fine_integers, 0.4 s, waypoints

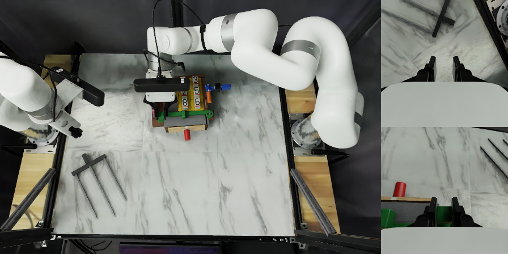R 28 47 137, -71 2 -70, -8 99 11, 20. L -69 304 244, 0 0 -100, 56 83 0, 26. Camera -317 -66 991, 33 1 -94, 1 -100 0
2832,4664,13673,1527,-23464,-893,1983,-6901,30370,24448,-9250,-30020,43,2634

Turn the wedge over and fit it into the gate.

2786,5212,13367,1150,-23551,-44,1508,-6901,30369,24448,-9253,-30017,33,2753
